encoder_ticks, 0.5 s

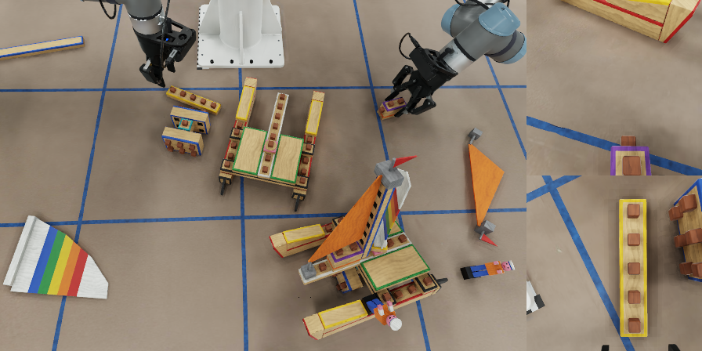R joints 12 -78 122 -90 97 17, 216 -205 73, 0 0 -100, 90 -44 0, 54. L joints -28 -77 -95 -173 -108 -6, 299 431 33, 14 -48 -87, -96 -27 0, 53. Camera 851 -9 816, -41 6 -91, 5 100 5
2181,1159,3439,1027,3157,2242,54,1725,1171,968,82,818,1977,53

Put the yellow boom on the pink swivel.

2181,1181,3338,1106,3162,2237,53,1729,1173,967,81,825,1976,0
